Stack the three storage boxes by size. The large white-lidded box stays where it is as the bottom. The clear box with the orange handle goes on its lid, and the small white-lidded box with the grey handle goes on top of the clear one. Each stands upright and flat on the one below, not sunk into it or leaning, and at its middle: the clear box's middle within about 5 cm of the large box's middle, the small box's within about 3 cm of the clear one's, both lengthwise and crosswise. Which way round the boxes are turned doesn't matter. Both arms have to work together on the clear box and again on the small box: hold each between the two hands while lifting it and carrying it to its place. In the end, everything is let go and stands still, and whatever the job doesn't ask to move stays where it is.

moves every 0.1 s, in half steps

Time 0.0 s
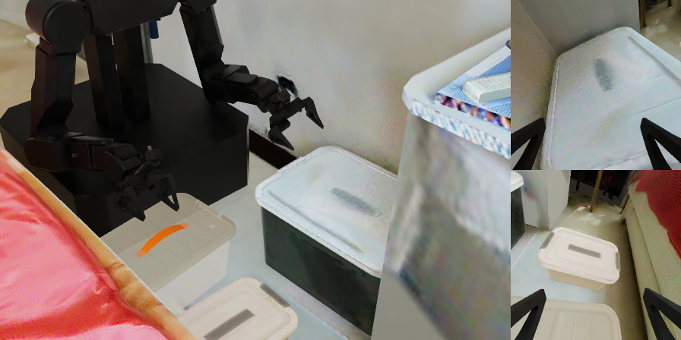C536 R449734528560539430436470429099e357740601 L537732603562536430421535449099e480740705

R492506501504500498500 L495496488503504508500
R486514501508498497500 L493490472505506518500
R470524498514498496500 L489478455504508522500
R459530496517500496500 L488464441504508525500
R453532493518500497500 L475470435505508528500
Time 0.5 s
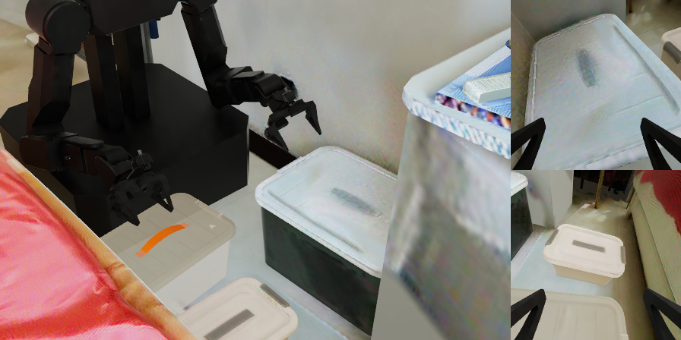C536 R445737529563542435437480425100e352739602 L533731597549554431413521455099e484740697

R456532496518500497500 L465476434505510531500
R454530492518500497500 L453494435506508532500
R456532493520500496500 L451498438508504531500
R467524492513502501500 L462500456504502520500
R473522495513502501500 L459502459502502515500
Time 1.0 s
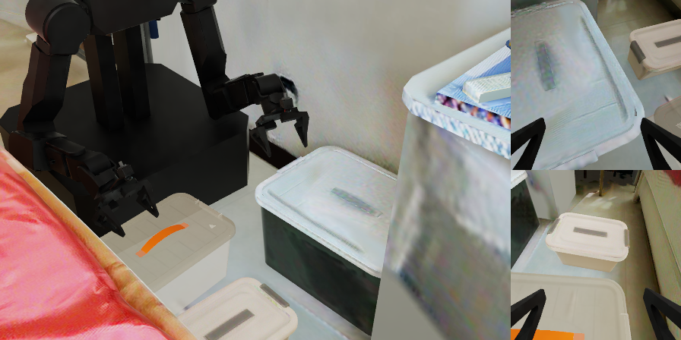C536 R437742528566548442437493423100e345737603 L523731586530568433409501460099e483741680

R476518497515500498500 L449512464506498521500
R468522494514500499500 L440512456504500522500
R468524494516500500500 L433512455504500520500e480502459
R471524496517500499500 L440520466507496517500e485500471
R473520495515502498500 L431524466507496517500
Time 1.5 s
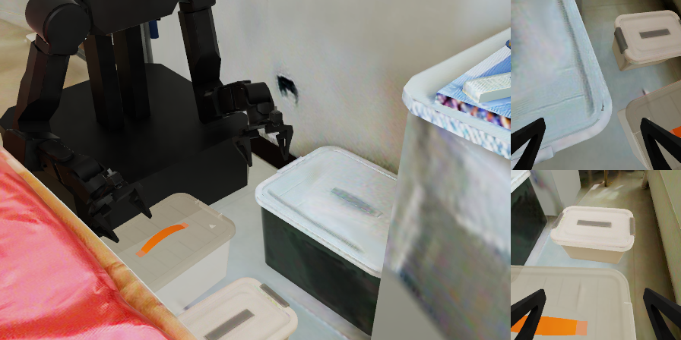C536 R432745528568552449438506422100e342735603 L509736579520576438411487455099e478742673

R476518494510502501500 L450516475504498511500
R479518497511500502500 L443520480504498514500e486500488
R479518497514500499500 L441532488508492515500e490502494
R473518492514502499500 L430542486511494515500
R477516496513502501500 L448534492508498509500
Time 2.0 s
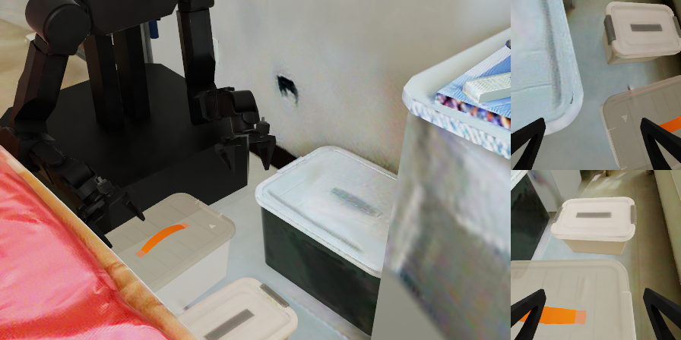C536 R429748527569556454438514423100e340734602 L499739575516579441416479450099e473742668

R477516496513500501500 L437534493507496514500e479504497
R476516497515500498500 L438536498508490515500e483502498
R468522494517502502500 L425546498511492515500
R476518494511502502500 L448538502509494511500
R478518494511502499500 L438536501508494515500e483502498
